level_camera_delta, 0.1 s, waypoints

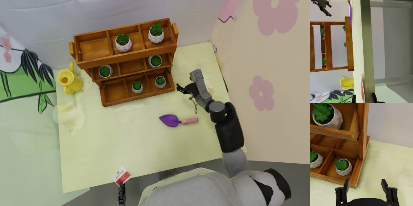R 153 841 350, -38 58 72, 89 0 46, 70. L -164 985 -151, -7 14 99, 0 99 -14, 36. Camera 993, 0 96 28, 100 0 0

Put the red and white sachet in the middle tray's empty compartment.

L498500508500499500464
